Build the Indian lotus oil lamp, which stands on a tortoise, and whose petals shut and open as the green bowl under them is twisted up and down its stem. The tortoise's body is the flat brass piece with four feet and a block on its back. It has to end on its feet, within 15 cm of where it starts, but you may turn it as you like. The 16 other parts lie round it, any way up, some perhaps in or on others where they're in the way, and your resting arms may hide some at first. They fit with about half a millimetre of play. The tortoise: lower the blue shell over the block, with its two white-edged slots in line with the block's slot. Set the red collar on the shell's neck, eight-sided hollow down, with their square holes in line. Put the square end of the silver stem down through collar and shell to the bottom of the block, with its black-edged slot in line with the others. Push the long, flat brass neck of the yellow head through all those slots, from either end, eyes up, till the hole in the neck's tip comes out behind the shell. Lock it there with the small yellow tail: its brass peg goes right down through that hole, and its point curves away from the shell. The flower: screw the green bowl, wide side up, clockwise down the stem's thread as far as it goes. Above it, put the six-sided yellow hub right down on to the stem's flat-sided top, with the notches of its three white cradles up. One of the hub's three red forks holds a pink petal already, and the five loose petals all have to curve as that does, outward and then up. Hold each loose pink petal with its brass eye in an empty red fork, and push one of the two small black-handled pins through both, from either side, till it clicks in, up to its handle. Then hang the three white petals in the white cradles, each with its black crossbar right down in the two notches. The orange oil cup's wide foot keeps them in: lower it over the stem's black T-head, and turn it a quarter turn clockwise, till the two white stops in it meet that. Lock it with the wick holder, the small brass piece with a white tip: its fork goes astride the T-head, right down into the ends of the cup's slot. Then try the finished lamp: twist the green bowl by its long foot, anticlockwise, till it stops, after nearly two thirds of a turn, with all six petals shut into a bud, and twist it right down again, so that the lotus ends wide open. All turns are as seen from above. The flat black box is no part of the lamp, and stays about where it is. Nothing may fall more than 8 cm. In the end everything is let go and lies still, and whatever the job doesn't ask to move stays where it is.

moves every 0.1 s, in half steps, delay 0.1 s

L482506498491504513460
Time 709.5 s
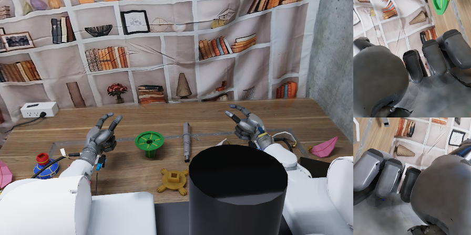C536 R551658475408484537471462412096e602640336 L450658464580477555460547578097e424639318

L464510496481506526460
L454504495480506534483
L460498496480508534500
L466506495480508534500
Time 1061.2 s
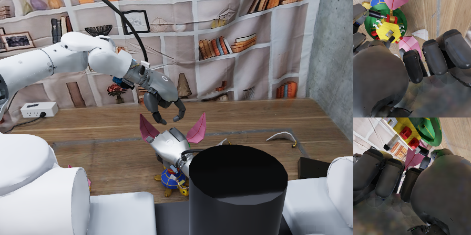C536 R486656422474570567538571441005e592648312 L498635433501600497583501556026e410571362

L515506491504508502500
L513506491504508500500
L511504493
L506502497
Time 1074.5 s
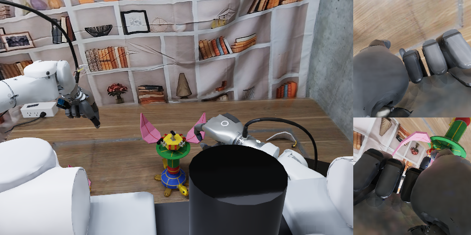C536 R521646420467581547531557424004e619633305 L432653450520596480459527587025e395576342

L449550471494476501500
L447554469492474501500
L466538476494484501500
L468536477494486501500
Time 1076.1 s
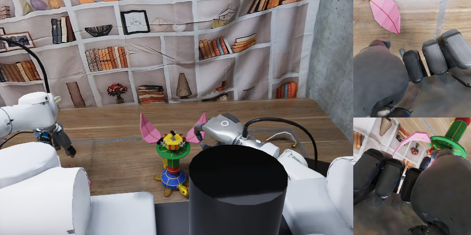C536 R521646420467581547531557424004e619633305 L410676437526594480428533561025e394583338

L491514491
L492508495
L496504498
L498504498
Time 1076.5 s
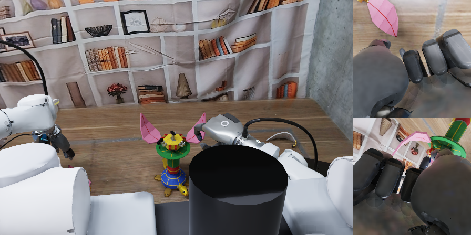C536 R521646420467581547531557424004e619633305 L408677436527594480427533560025e394583338

L500504498
hold
hold
hold
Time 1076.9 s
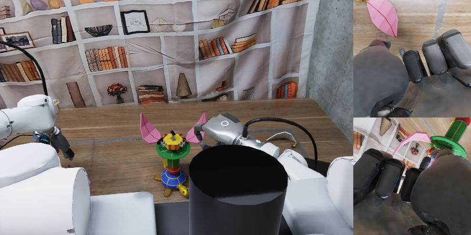C536 R521646420467581547531557424004e619633305 L408678436527594480427533560025e394584338

hold
L511522495
L519544492500498500500
L522550486
L515544487
L507530493
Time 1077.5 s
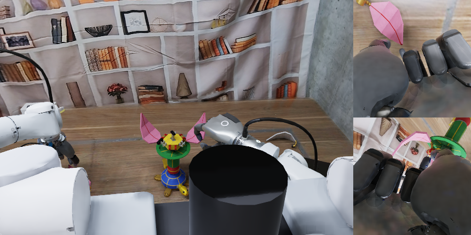C536 R521646420467581547531557424004e619633305 L411685435527594481427533559025e395587339

L505522492
L503518494
L504518496
L502518496
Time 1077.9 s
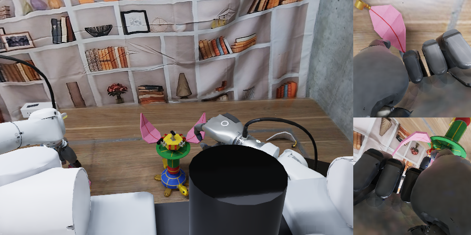C536 R521646420467581547531557424004e619633305 L412689434527594480426533559025e395589339

L501518494
L497512494500500502476
L499506494500500500476
L496498498
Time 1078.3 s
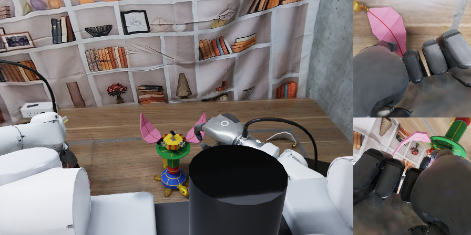C536 R521646420467581547531557424004e619633305 L412692433526594480426533559002e396590339

L494492497
L494480497
L496470502
L502462504
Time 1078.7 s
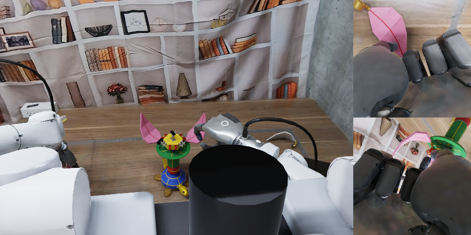C536 R521646420467581547531557424004e619633305 L412690432527594480426534559002e395589338

L506458505
L504472504
L498488504
L496498498
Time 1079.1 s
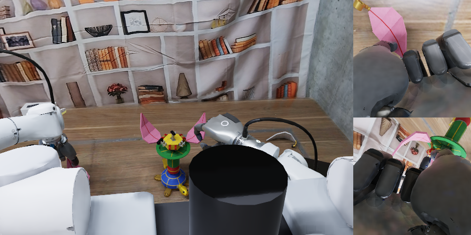C536 R521646420467581547531557424004e619633305 L413684433527594481427533559002e394586338

hold
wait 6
L486480519506506503500
L472460535512510505500
L463448545516512506500
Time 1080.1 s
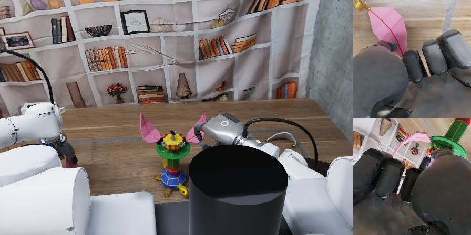C536 R521646420467581547531557424004e619633305 L411682435525595482428531562002e394586337

L475464528510508503500
L481464528510508503500
L486454539514514505500
L481442548517514508500
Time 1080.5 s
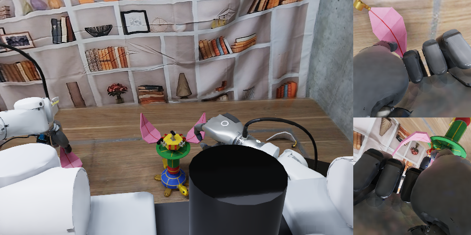C536 R521646420467581547531557424004e619633305 L407674442521597488432523570002e393583335

L484456535514510503500
L490454535514510503500
L492446541516514506500
L495434550518516506500
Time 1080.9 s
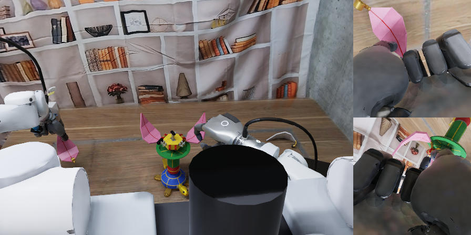C536 R521646420467581547531557424004e619633305 L404666448517598495437515576002e392581333

L492452535514510505500
L497452534516510506500
L502444538518514506500
L504432545519518506500
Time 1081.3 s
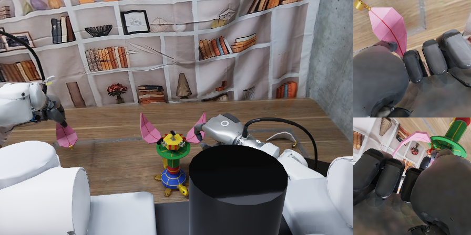C536 R521646420467581547531557424004e619633305 L404655456512599505446502584002e391579332

L499454528512510503500
L502454524512510503500
L507444531516514506500
L508430539519516508500
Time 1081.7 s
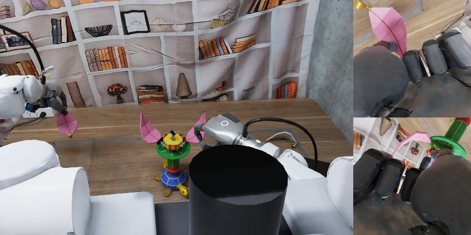C536 R521646420467581547531557424004e619633305 L405645462510599513454493589002e391578331

L504454524514510505500
L508454521512510503500
L514444523516516506500
L517428532519518508500
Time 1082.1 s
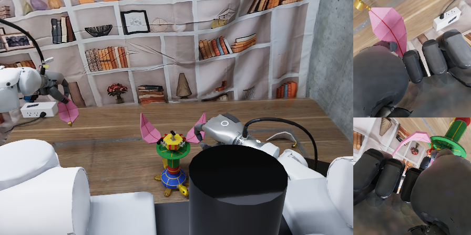C536 R521646420467581547531557424004e619633305 L407635468507597522464482591002e391576331

L519428528519518508500
L524428524519518506500
L524430521519518506500
L524430519519518508500
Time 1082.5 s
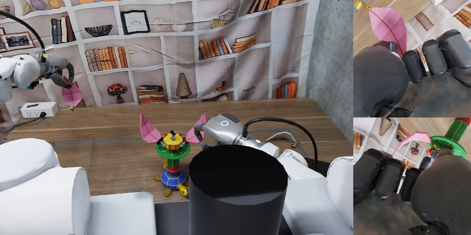C536 R521646420467581547531557424004e619633305 L412622473506594534478468592002e390575331

L528430517519518508500
L529432515518518506500
L531434509517518508500
L533432507519520508500
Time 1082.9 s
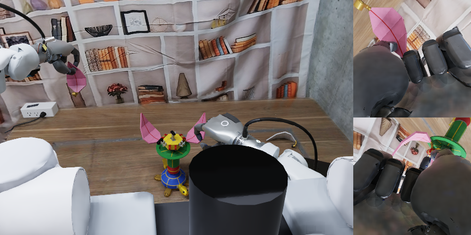C536 R521646420467581547531557424004e619633305 L418610475506589544492456590002e390573331

L538436506517520508500e500504502
L538438502517518508500e502504502
L544440500518520506500
L545448496515520508500
